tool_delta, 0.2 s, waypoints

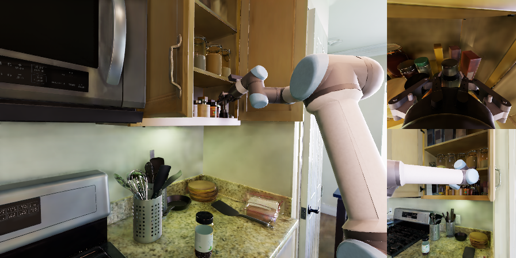R 170 -119 1129, -49 41 77, 85 0 53, 42. Camera 494, 0 4 100, 100 -2 0

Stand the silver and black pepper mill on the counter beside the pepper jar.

R504500496500500500460
